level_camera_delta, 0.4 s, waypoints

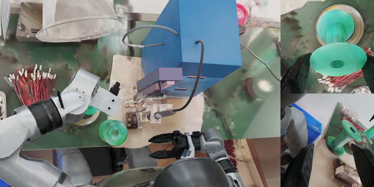R 278 772 -34, -96 24 -11, -24 -58 78, 49. L 79 743 99, 10 99 0, -41 4 -91, 63. Camera 852, 29 94 15, 95 -30 0

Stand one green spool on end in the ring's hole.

R500501500500500500501 L498501497502510513459
